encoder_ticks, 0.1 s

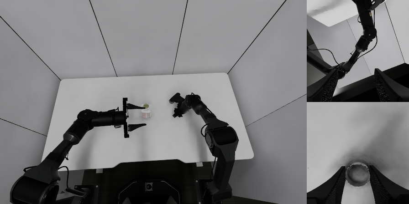R joints 10 126 -85 9 47 -36, 432 -201 18, 11 16 -98, 64 -77 -5, 38. L joints -18 91 -63 -87 64 -45, 302 11 305, 11 -97 -20, 92 2 40, 61. Camera 70 -16 920, 44 -3 -90, -3 -100 2
2157,3481,1081,2155,2584,1643,38,1844,3078,1328,1054,2774,1534,61

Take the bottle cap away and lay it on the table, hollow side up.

2160,3481,1089,2146,2554,1654,20,1848,3072,1332,1060,2768,1535,62
